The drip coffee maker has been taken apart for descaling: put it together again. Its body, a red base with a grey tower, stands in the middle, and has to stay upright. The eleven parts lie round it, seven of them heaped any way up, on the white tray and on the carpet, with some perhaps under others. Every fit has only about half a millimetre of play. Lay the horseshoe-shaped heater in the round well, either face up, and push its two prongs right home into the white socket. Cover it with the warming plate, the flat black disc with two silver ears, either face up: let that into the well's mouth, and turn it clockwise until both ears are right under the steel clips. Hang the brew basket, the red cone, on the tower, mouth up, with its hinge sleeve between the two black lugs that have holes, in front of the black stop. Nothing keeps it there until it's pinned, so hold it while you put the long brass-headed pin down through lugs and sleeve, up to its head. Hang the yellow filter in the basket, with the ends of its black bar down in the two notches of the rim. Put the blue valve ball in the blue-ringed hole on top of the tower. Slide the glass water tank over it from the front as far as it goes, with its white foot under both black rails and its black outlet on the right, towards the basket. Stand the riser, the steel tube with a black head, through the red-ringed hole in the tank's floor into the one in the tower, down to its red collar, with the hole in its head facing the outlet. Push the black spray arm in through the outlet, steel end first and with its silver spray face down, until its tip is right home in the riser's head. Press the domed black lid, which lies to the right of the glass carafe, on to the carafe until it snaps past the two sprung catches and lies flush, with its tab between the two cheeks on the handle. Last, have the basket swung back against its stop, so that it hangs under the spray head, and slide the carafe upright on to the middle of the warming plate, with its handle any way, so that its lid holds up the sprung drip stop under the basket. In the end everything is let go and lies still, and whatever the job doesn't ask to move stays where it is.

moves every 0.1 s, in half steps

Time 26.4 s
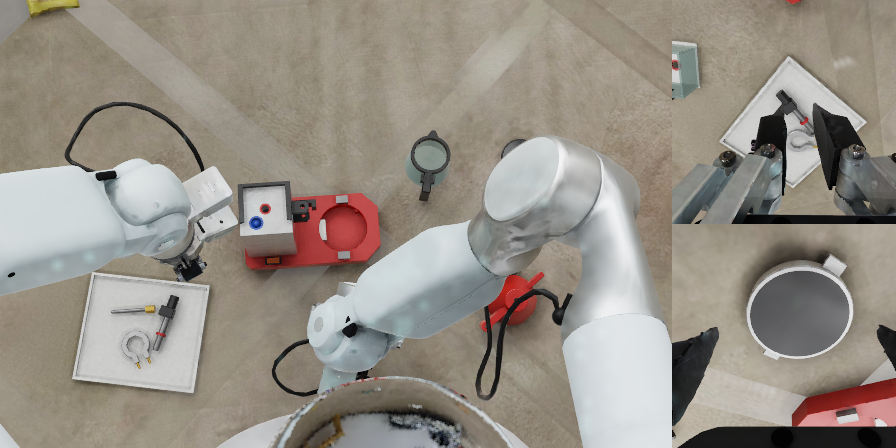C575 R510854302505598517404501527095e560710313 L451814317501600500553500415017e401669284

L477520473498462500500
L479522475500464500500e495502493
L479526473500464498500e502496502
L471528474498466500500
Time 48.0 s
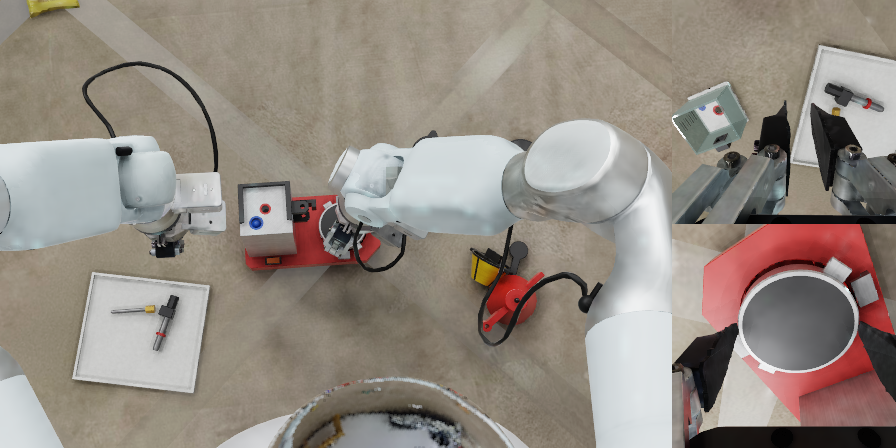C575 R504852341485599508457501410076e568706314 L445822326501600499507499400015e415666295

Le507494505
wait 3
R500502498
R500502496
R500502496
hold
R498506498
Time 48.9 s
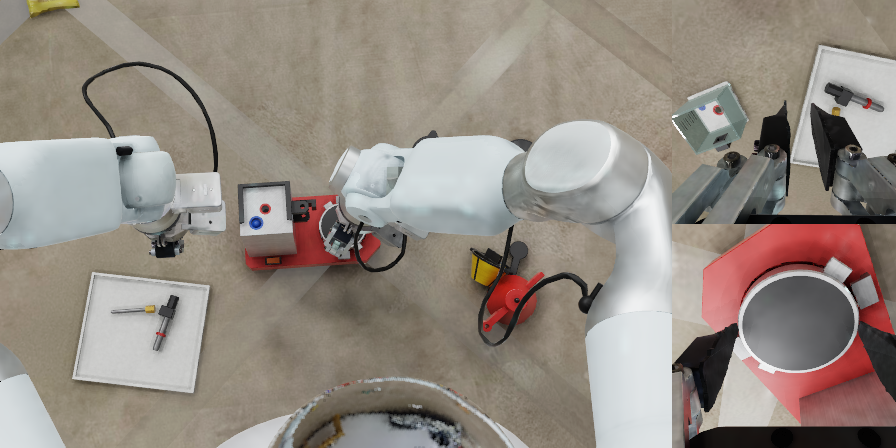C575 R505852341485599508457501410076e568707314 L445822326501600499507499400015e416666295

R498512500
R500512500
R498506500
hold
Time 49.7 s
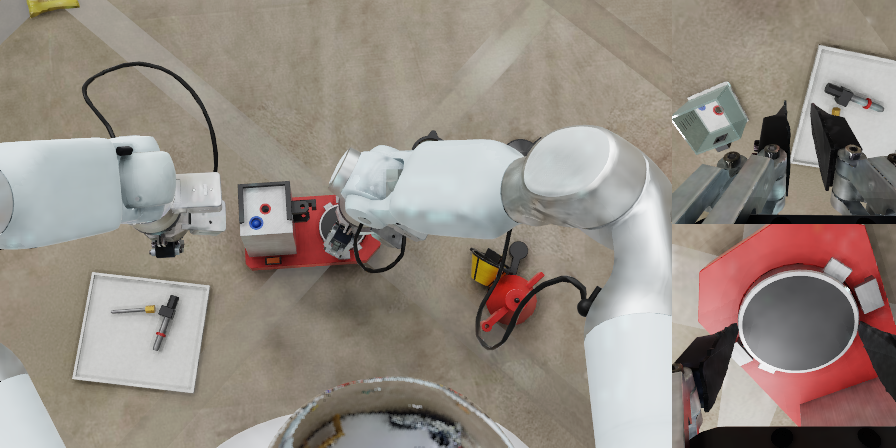C575 R504854341485599508457501410076e568709313 L445822326501600499507499400015e416666295

hold
R500500498498510502490
R500500500498520502490
R500500500500522500490
R500500500500522500490
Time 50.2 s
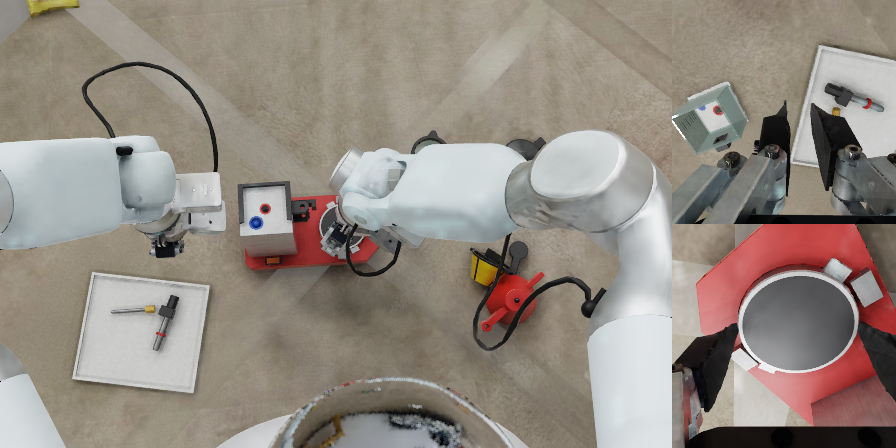C575 R504854341486599509445500416076e570711312 L445822326501600499507499400015e416666295

R500500500500524500490
R500500500500524500490
R500500500500522500490
R500500500500522500490
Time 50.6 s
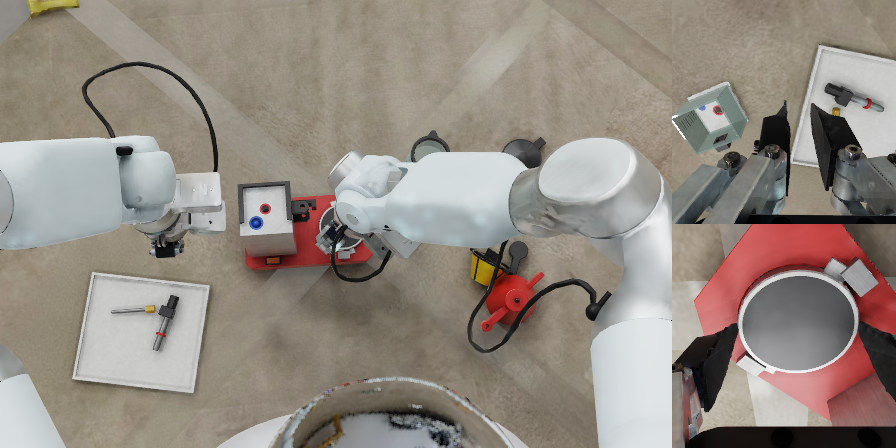C575 R504854341488599511433500426076e572713311 L445822326501600499507499400015e416666295

R500500500500524500490
R500500500500524500490
R500500500500522500490
R500500500500522500490
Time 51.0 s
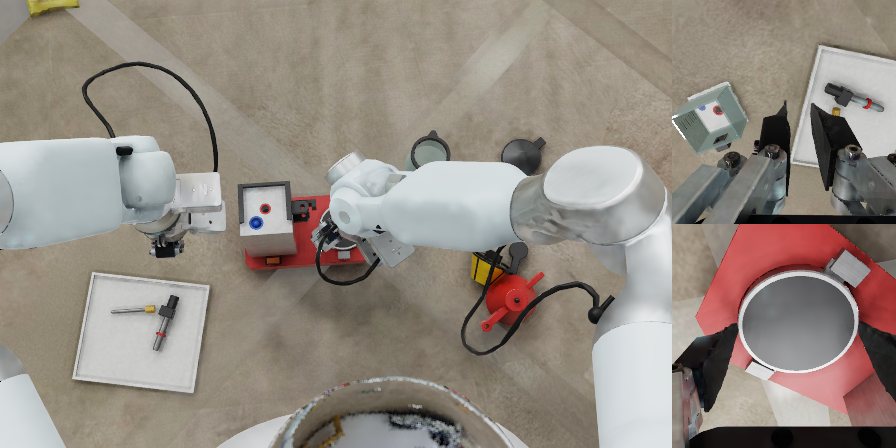C575 R504854341490599513420500440076e573716310 L445822326501600499507499400015e416666295

R500500500500514500490
hold
hold
hold
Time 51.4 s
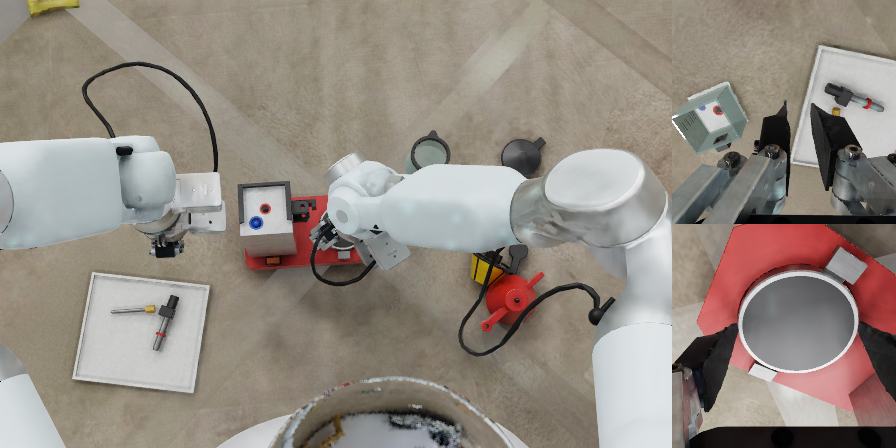C575 R504854341491599514418500443076e573717309 L445822326501600499507499400015e416666295

R500500500500500500514
R500500500502500500509
R500500500500500500507
hold
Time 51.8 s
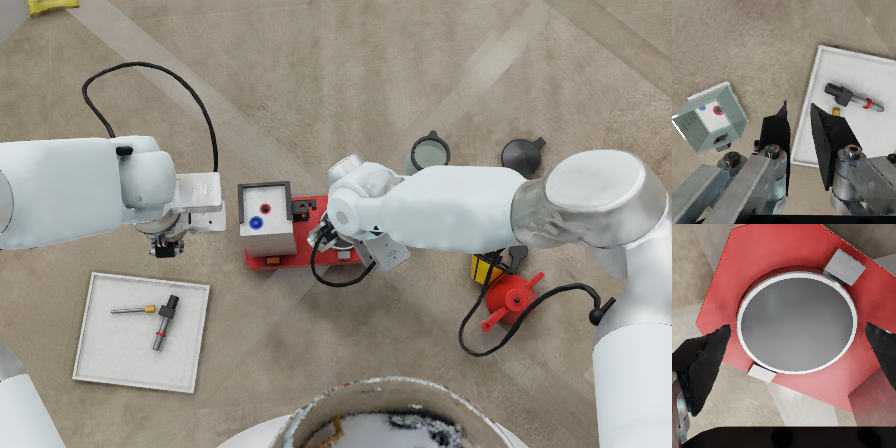C575 R504854341491599514418500443083e574717309 L445822326501600499507499400015e416666295

hold
hold
hold
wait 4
R502482498 L526500487502496496521
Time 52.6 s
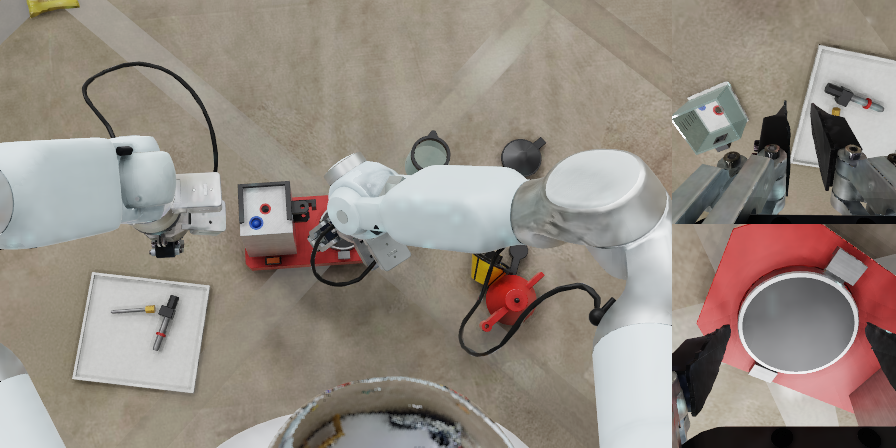C575 R504853341491599513418500443083e574717309 L446822326501600500508500400017e416666295

R504462496 L553500474505490494521
R505452494 L571500462505490493516
R501470494 L548502469503494494505
R519472494 L546502469501494494500
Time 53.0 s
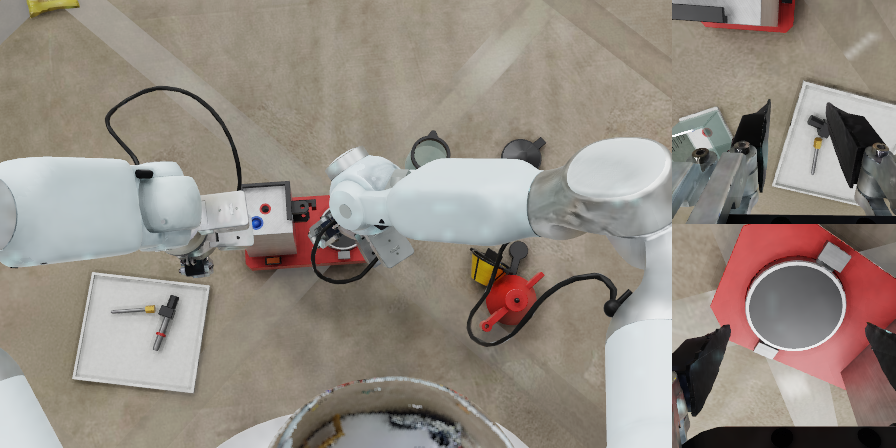C575 R505846340490599513418500443083e579712311 L457821322505600504514503401035e415667295

R543464495 L556502470503490494500e509508507
R552456500 L571502462503490494500e517510510
R531472495 L546502471
R535476494 L547504473503496494500
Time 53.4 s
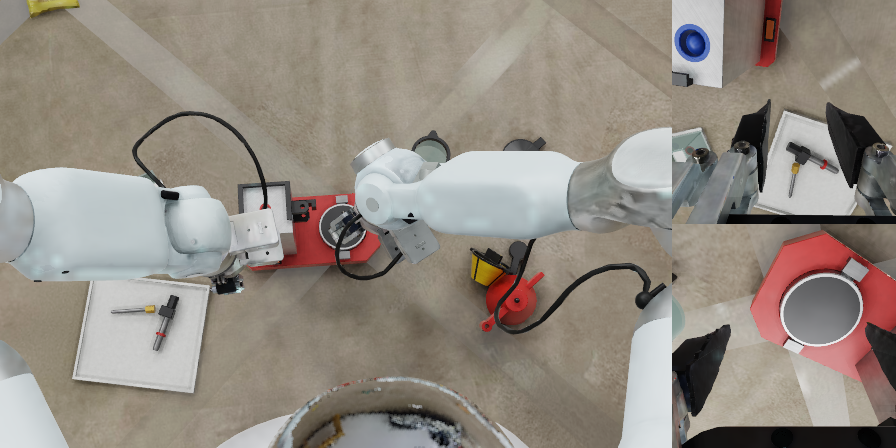C575 R513839340490599514418500443083e588706311 L467822317507599507520506402035e417669296

R555470494 L557506478505490493500
R570464500 L570508466503490492500e524520515
R545474497e534460500 L549506475502494496500e532506518
R541474495e530460499 L549508477503496494500
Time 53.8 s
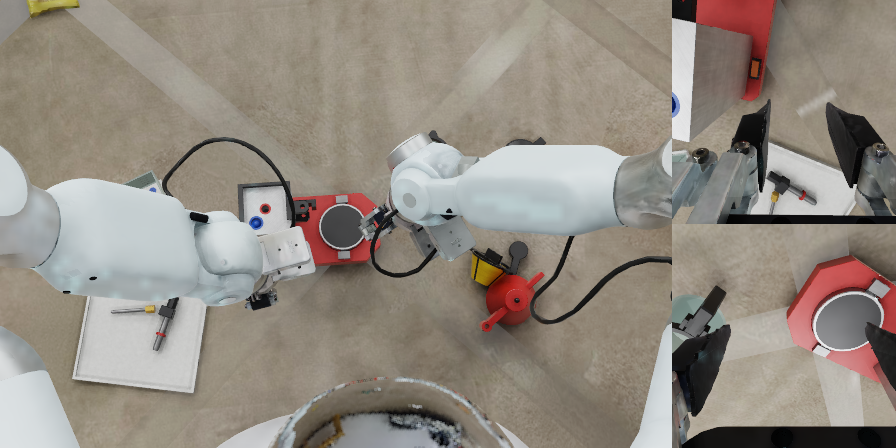C575 R523834340491599514417500444083e596700310 L478822313511599511526508404035e420672298

R553468496 L555512480505490494500
R568464500 L571512474503490492500
R545476497 L553508480501494494500
R543474497 L548510483503494494500
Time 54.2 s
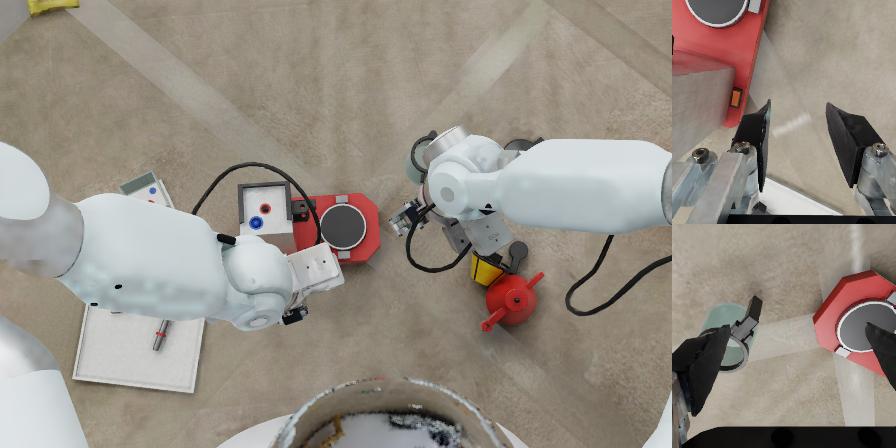C575 R534827340491599514418500443083e606692308 L489825310514598515533510406035e423680299

R553468494 L560512485505490493500e527536509
R566464500e547450479 L573516476503490490500e529544509
R543476497e525458491 L550510484501494494500
R518490498 L550512486501494494500
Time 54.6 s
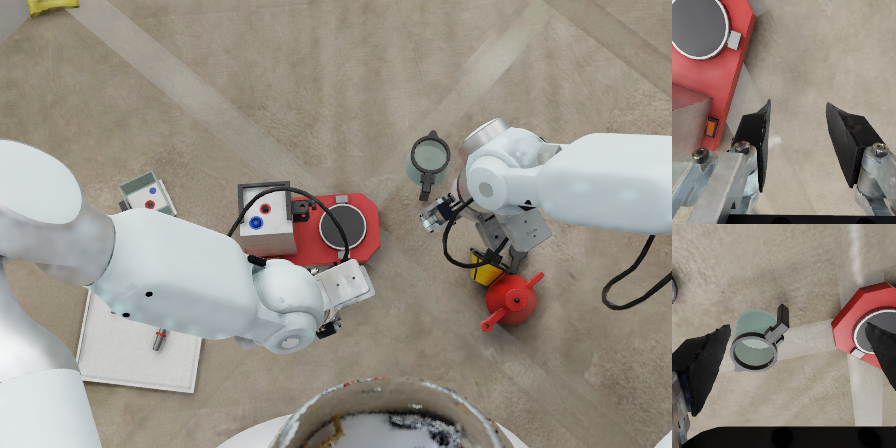C575 R544821341491599514418500443083e613685305 L501827307517597519540511409035e428687301

R504498496 L561514493505490494500
L575518482503490492500
L548512489503494494500e503550490
Re491486509 L545512491503494494500e498556484
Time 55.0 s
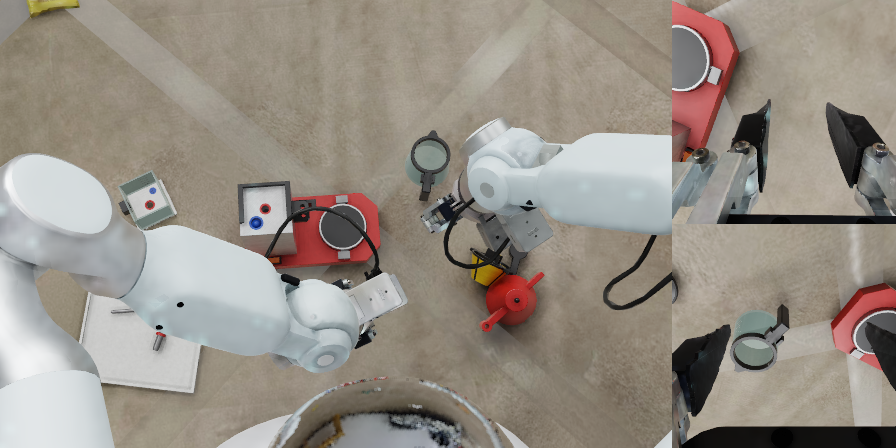C575 R544821340491599514417500444083e613685305 L513830305520595523545512412035e432697300

Re489482509 L557516491503490492500
L574518486503488490500
L547514491503492494500
L545514491503494494500e505556478
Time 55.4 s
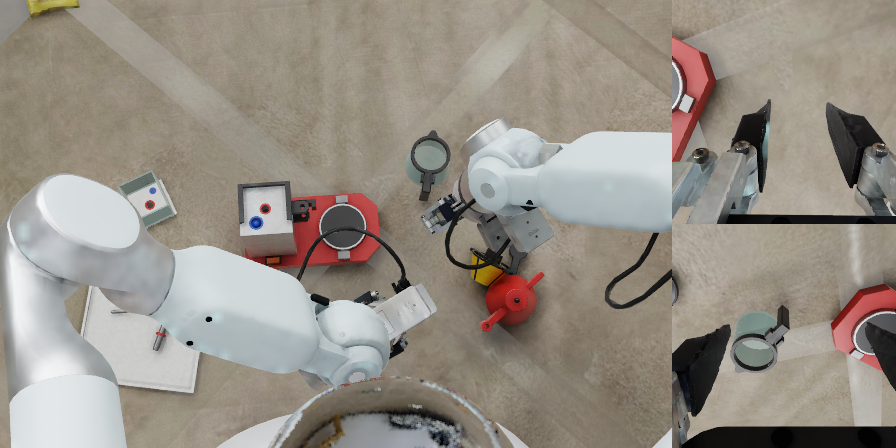C575 R544821340491599514418500443083e612683306 L523832303523594526551511415035e436706299

L559516495503490492500e508572469
L570520484501488490500
Re487484509 L545512493503492492500
Re487484509 L545514493503494494500e513550473
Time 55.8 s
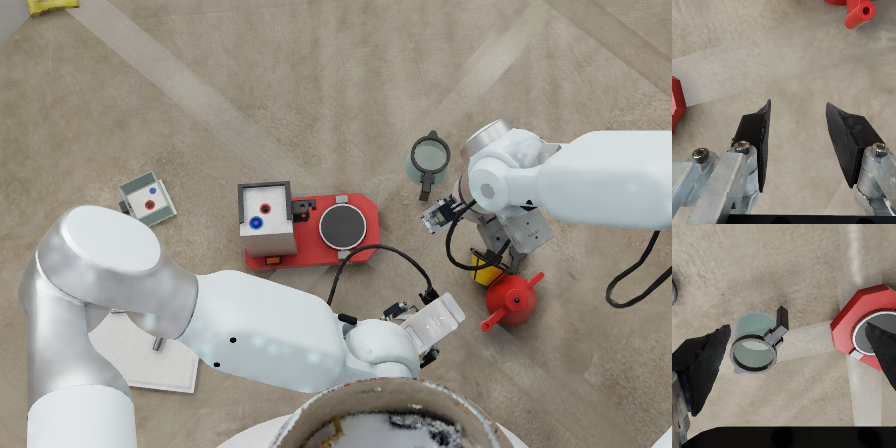C575 R544821340491599513418500443083e611682307 L536836302527592530557510419035e440719293

L557518495503492494500e522564464
L568520484501490492500
L545512493503492494500
L534512498503494494500e511540471
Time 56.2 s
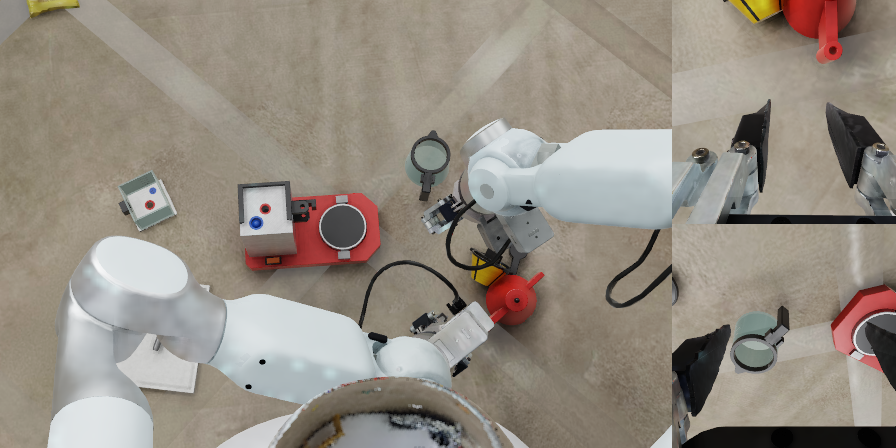C575 R544821340491599513418500443083e610681307 L546838299529590533561509422035e445728289

L532512498501494494500e508544465
L529512491498494496500
Re491490507 L527508497500496496500
Re489488507 L524506499502496496500e509528475
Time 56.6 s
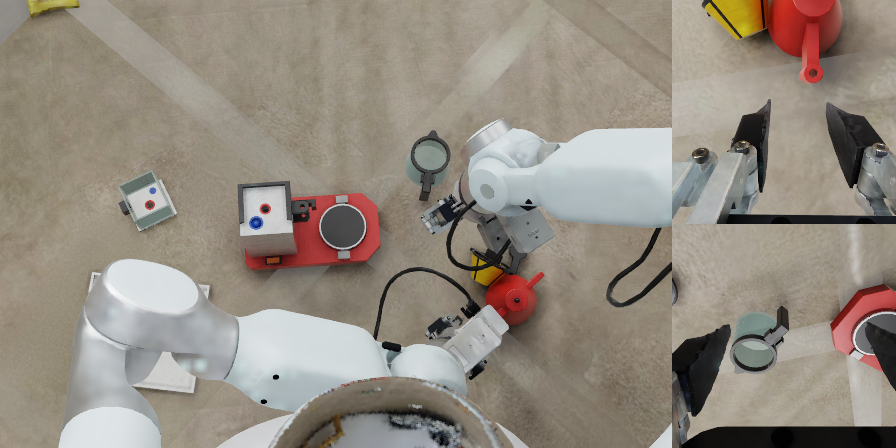C575 R544821340491599513418500443083e609680308 L553840299531588535565508424035e448735283

L516506498e503530470
L513506493498496498500
L510506499
L514504500500498498500
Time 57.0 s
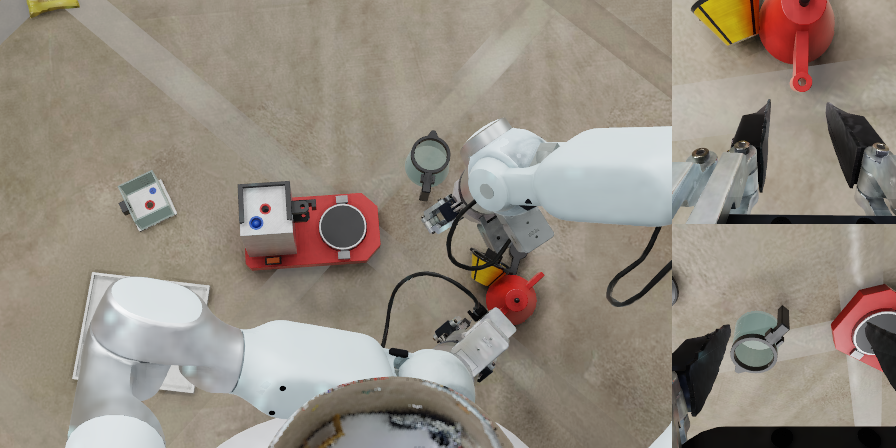C575 R545821340491599514418500443083e609680308 L556841299531588536566507425035e449739280

L516504498502498498500e505520478
L510504499e499522476
L501504494
hold
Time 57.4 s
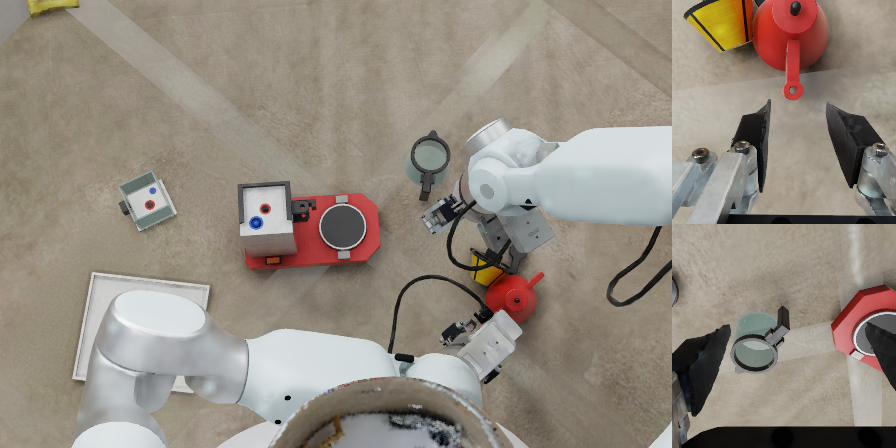C575 R545821340491599514418500443083e609680308 L558841298532587537567507426035e450741277

hold
hold
hold
R509508491501496492460 L471496507
R518516484502490484460 L442490515
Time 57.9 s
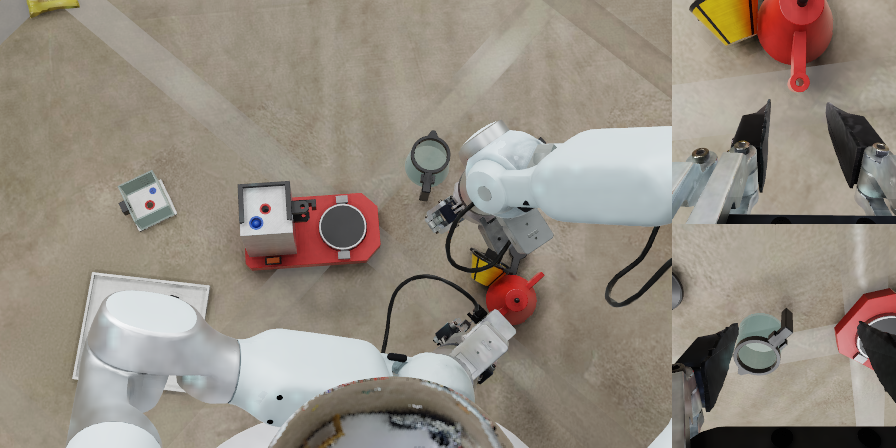C575 R546822340494599514419504442065e607680309 L553841299531588537567507426035e447741277

R519520476502488482460 L429488524
R512514483501492488462 L460490512e456490497
R514512482499492488474 L463488508e457490493
R520516482500490482485 L448486510
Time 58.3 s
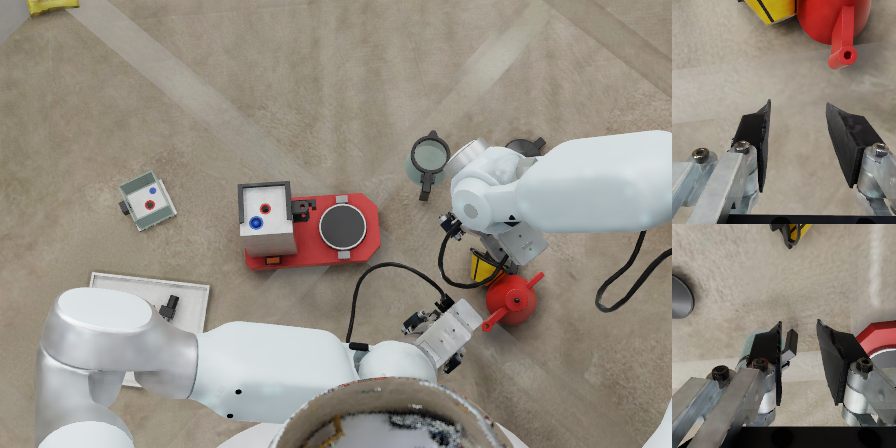C575 R549825336504599515424513437020e603681311 L542839302532588537567507426035e436738277

R521520476500488482495 L429486520
R514514483501492488500 L458488513
R518512486499492488500e466496514 L461490508
R518516482500490484500e454498519 L448488510
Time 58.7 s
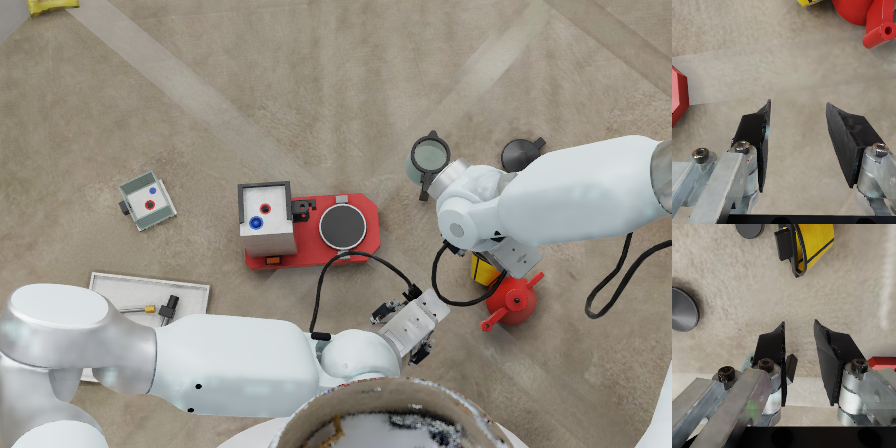C575 R552828332513598515430520432018e597682314 L531837305532587537567507426035e426733277

R522518484500488480500 L429488522
R516512488499494488500 L458490513
R516512488499494488500 L459490509
R524516485500490482500 L447488510
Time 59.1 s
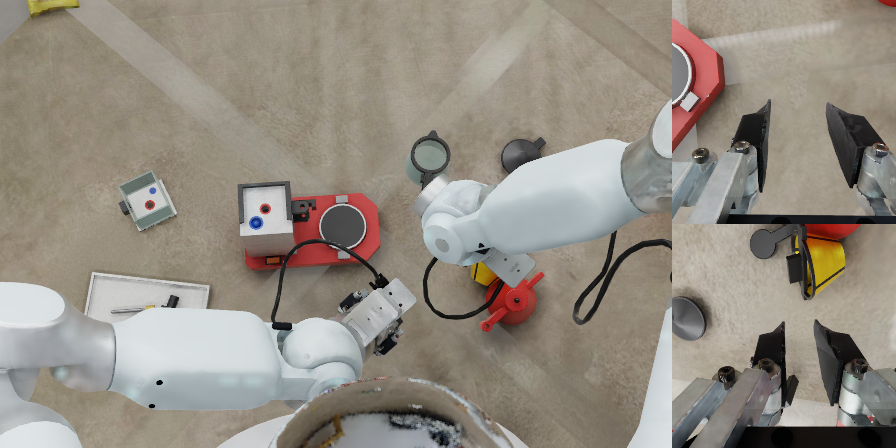C575 R555830330521596516435526428018e591683316 L522835307532587537567507426035e418728276

R521520478498488480500e444510516 L429486520e448454498
R516514486497494488500e454500513 L458490513e471466505
R515510492499492488500 L458490511
R523514491498490484500 L444488512
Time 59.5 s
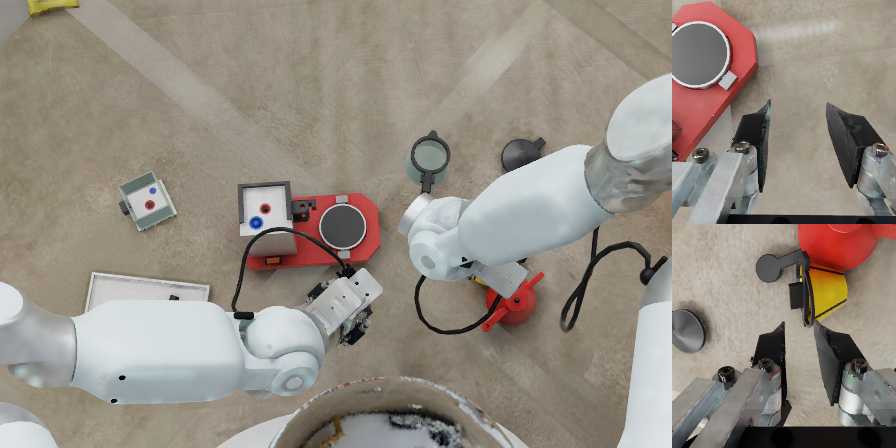C575 R559833327531594517443532424018e583684318 L511833310532587537566507426035e409721276

R520520480496490481500 L427488522
R515512490499494488500 L458492513
R515512490497494488500 L458492511
R522514484496492481500 L446488512
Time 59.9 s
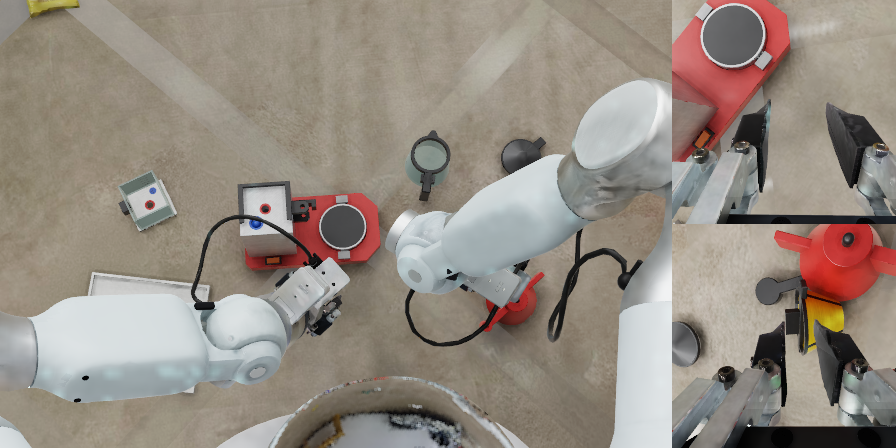C575 R562836324539590516451536420018e577688318 L500831313532587536566507425035e402715273

R520520480496488479500 L427486522
R513514489499492488500 L456490511
R506506497 L456490511
R504500502 L446488512
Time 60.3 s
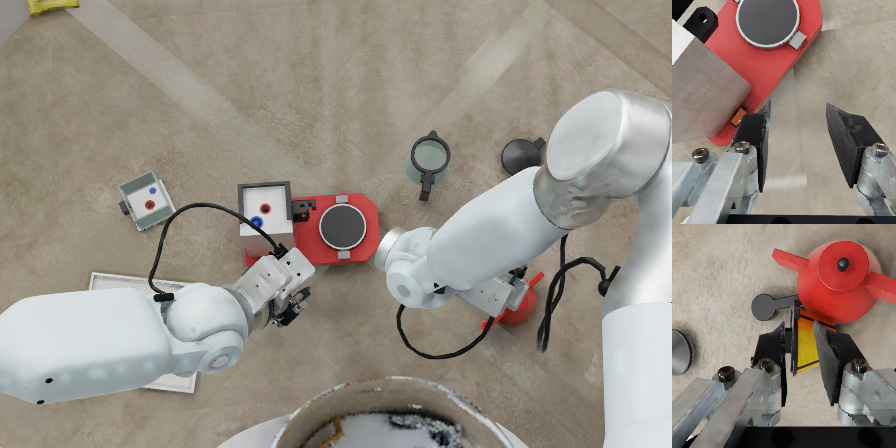C575 R565838321546587517459539417018e571693318 L489829316532587536566507425035e395708269

L427488522
L456492513
L454492515e477484475
L444490516e472480467
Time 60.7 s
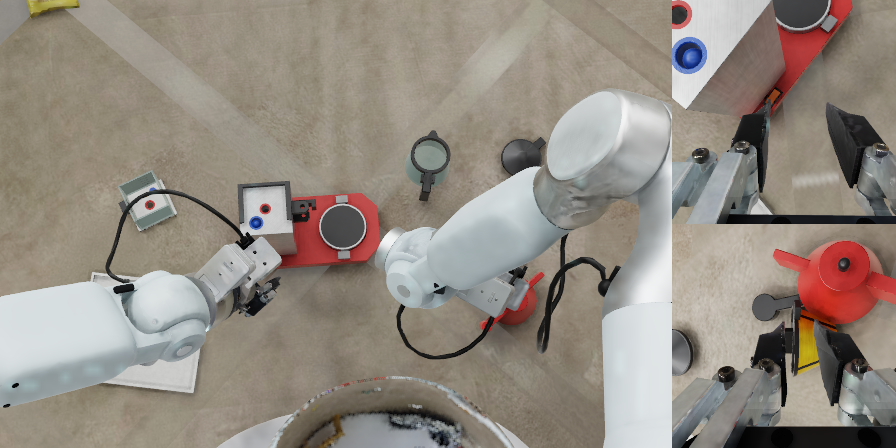C575 R565838321547587518459539418018e571693318 L476827319532587536566507425035e389702264

L425488522
L454492515
L454492517
L444490514
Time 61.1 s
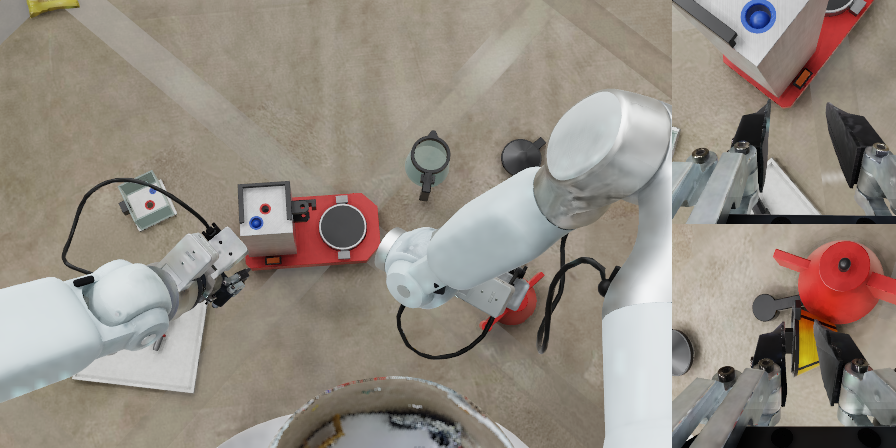C575 R565838321547587518459539418018e571693318 L465825322532587536566507425035e384698259

L427488522
L452492515
L462494512
L465494510
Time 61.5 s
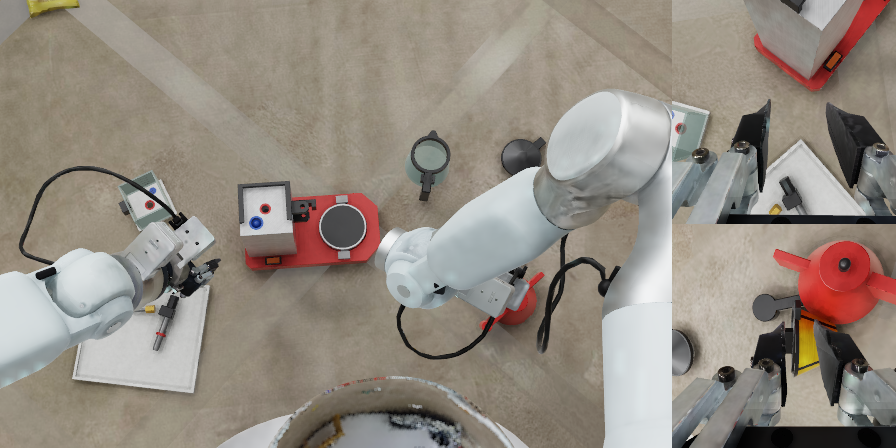C575 R565838321547587518459539418018e571693318 L456823325532587537566507426035e382694255

L462494512e490496479
L471496511e492498481
L477496507
L481496506
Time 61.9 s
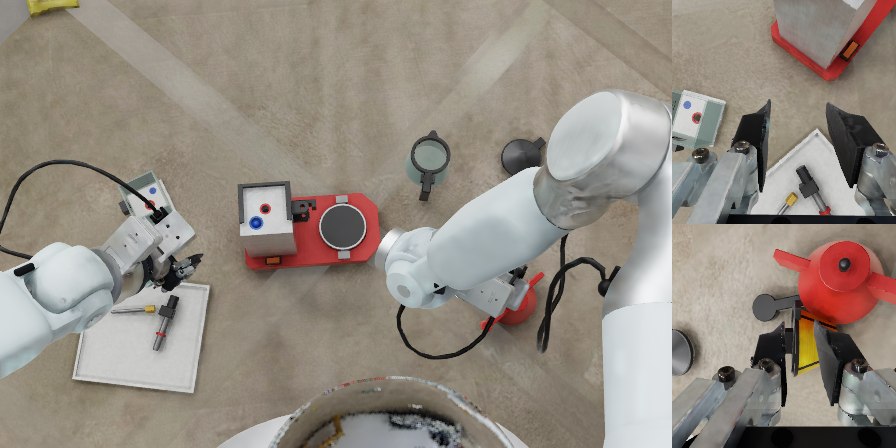C575 R565838321547587518459539418018e571693318 L450822326532588537567507426035e380693252

L483496506
L485496506
L483498506
L483498506
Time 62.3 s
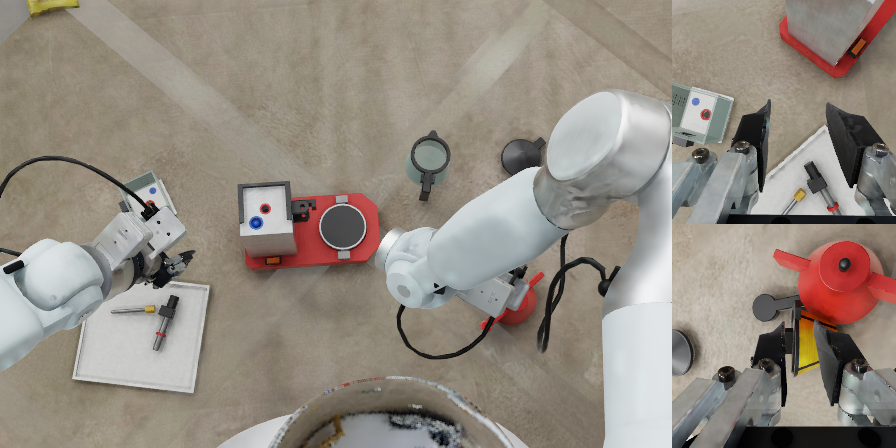C575 R565838321547587518459539418018e571693318 L447822327532587537567507426035e380692251

L490498503
L496498502
hold
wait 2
R502504500500502496506
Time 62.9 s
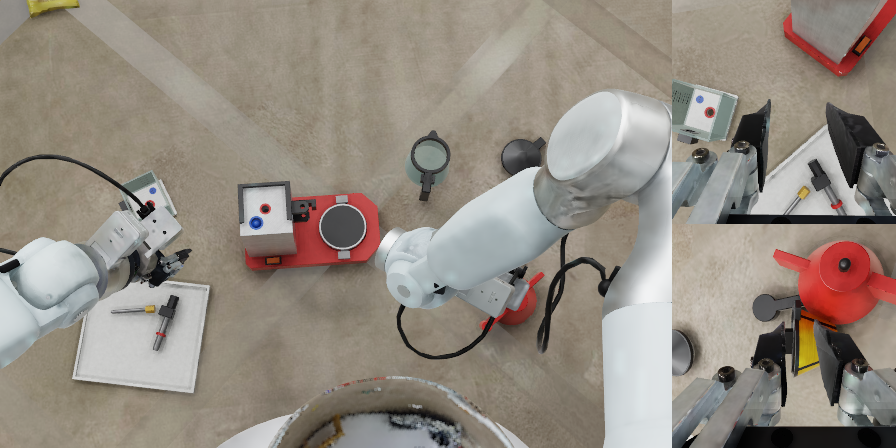C575 R565838321547586517459539418019e571693318 L446821327532587537567507426035e379692251

R504510500499502492505
R504520504
R507522507
R511520505
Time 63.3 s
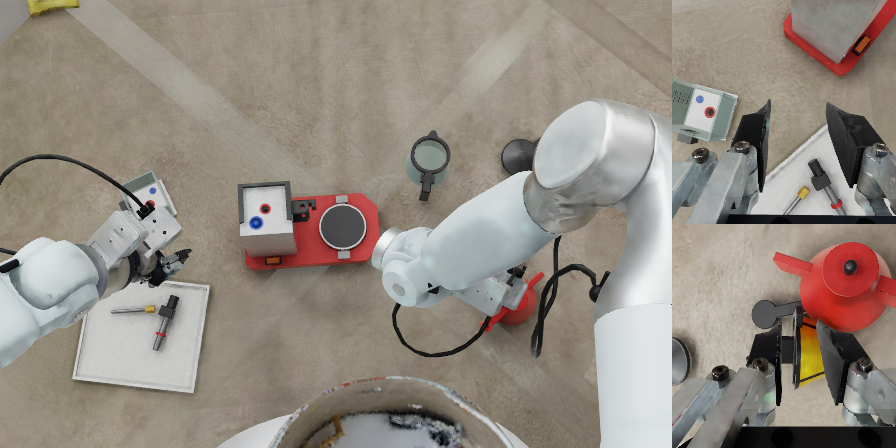C575 R567842322550585517459540418022e569697317 L446821327532587537567507426035e379692251

R508516503
R508514503
R508512501
R508512501
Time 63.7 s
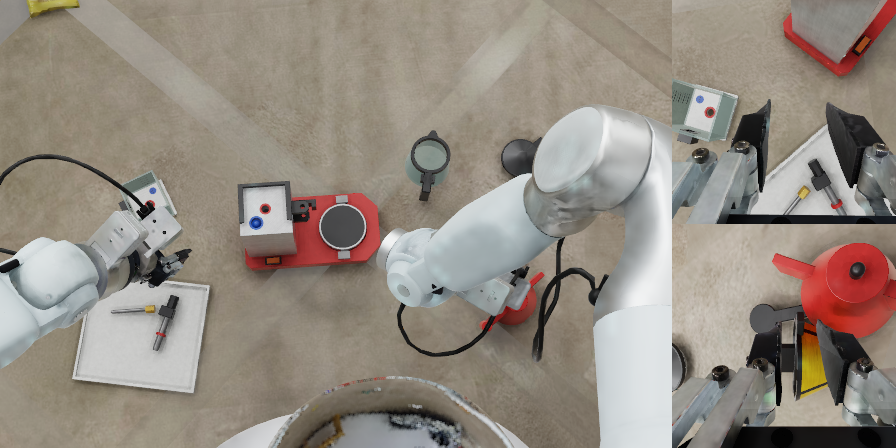C575 R568844322550585517460540418022e569699317 L446821327532587537567507426035e379692251

R506512503
R504510502
R504508502
R502504500
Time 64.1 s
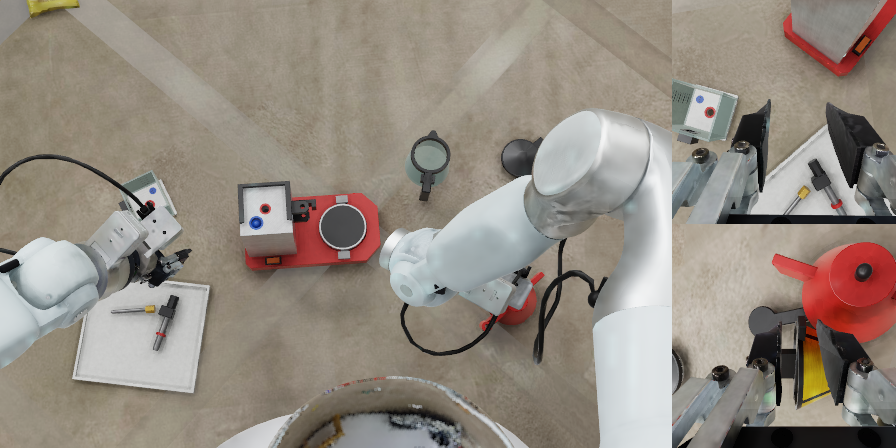C575 R569846322550585517459540418022e570700317 L446821327532587537567507426035e379692251

hold
hold
hold
R498500500500500500478
R498500500500500500478
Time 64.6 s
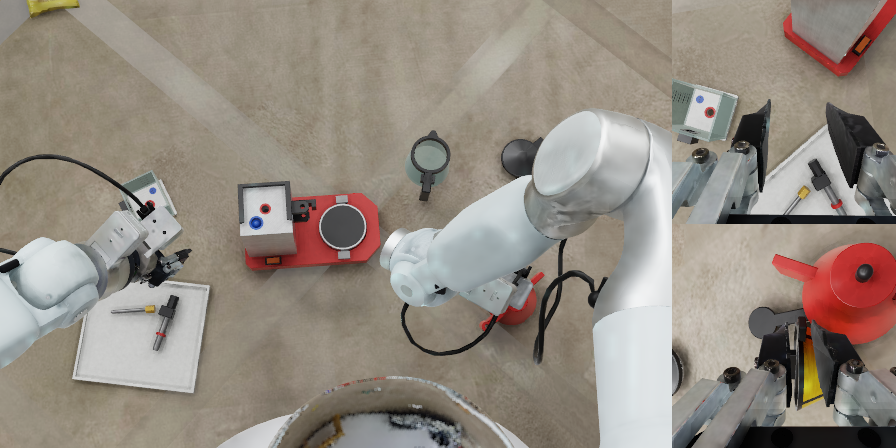C575 R569846322550585517459540418010e570700317 L446821327532587537567507426035e379692251

R500500500500500500487
R500500500
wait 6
R496478500498496504497
R492456499495492506497
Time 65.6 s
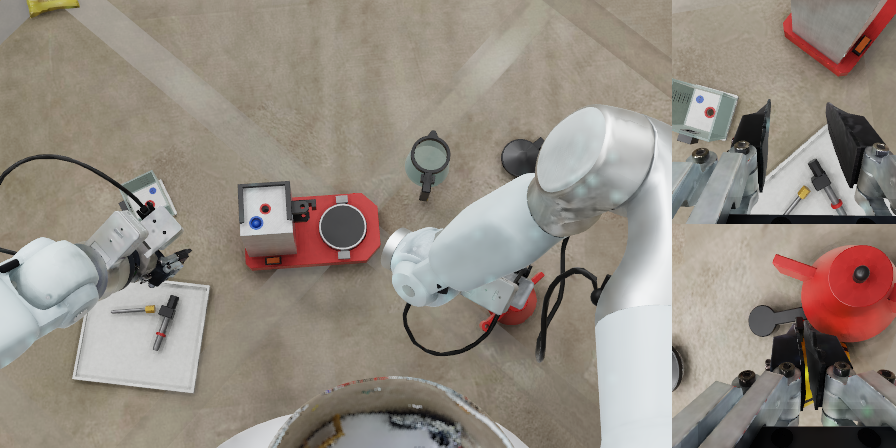C575 R569844322548586517460539417005e571698317 L446821327532587537567507426035e379692251

R488468503491484511497
R482494500486476517497
R486504496484474518497
R486504498486474518497e506464505
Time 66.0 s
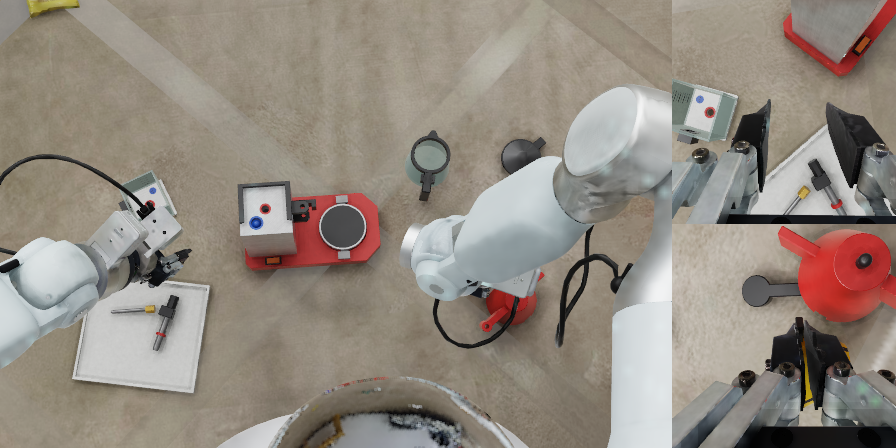C575 R564842323534593515472526407005e575690318 L446821327532587537567507426035e379692251

R486502500488474519497e499464506
R486502502488472517497
R486502502490472517497
R488504503492472519497
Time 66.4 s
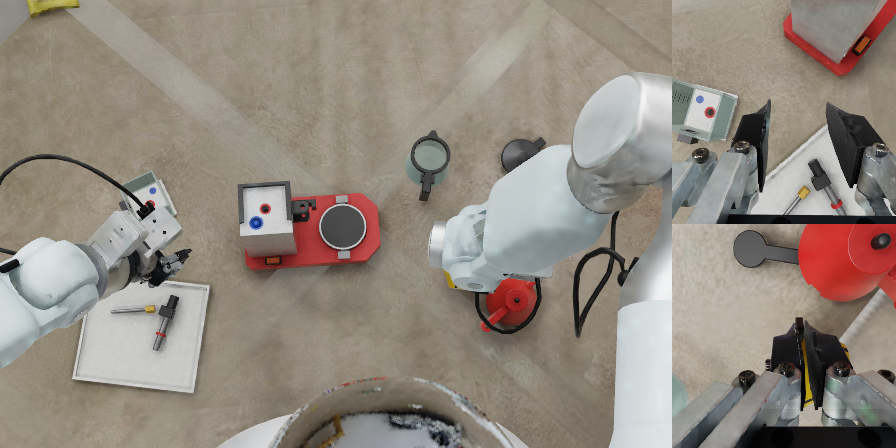C575 R560843323519597514487516402005e575684319 L446821327532587537567507426035e379692251

R488504501492472519497
R488504501492472517497e533492496
R486504502494472519497e537496494
R483504504495474522497
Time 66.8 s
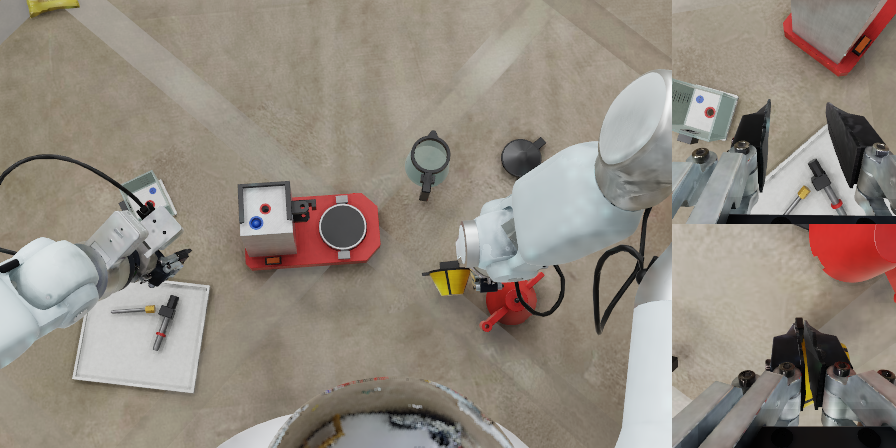C575 R556845323499600510510510401005e580682319 L446821327532587537567507426035e379692251

R486504502498472520497
R487504507500472518497
R487506505500472518497
R487506505502472520497e523510495
